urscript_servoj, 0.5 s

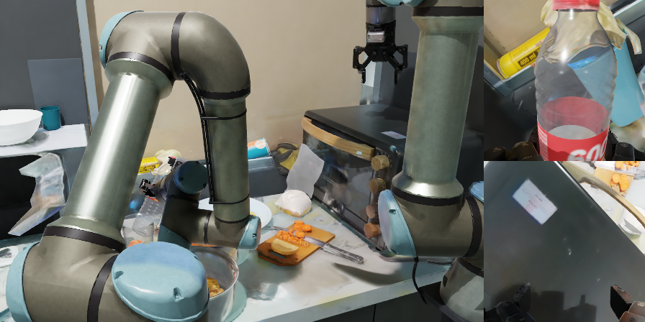R joints 65 -88 91 -102 -98 20, 536 -438 442, 9 -18 -98, 71 70 -6, 82. L joints 55 -45 125 -221 -54 -171, 654 195 132, 85 12 -51, -17 -86 -49, 60. Camera -465 371 645, 88 -34 -34, -36 -93 0
servoj([1.1421, -1.5443, 1.5815, -1.7780, -1.7059, 0.3553]) # right
rq_move(15) # right
servoj([0.9529, -0.7867, 2.1843, -3.8565, -0.9357, -2.9793]) # left
rq_move(80) # left

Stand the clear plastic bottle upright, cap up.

servoj([0.7986, -0.7527, 2.0820, -3.4411, -0.4645, -3.9392]) # left
rq_move(195) # left
